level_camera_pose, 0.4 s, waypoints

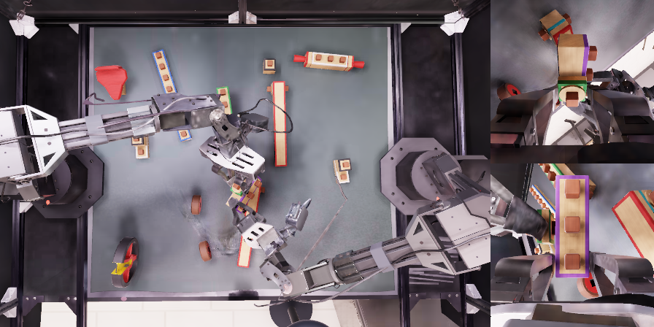R -14 733 -62, -49 53 69, 39 84 -37, 31. L -9 708 -23, 18 74 -65, 76 -52 -38, 30. Camera 846, 1 100 4, 100 -1 0
R497683234451553569539584463031 L498677244518574435576448462030

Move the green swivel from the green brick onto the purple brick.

R495680235450552569539585464000 L499679243517575436577449461000
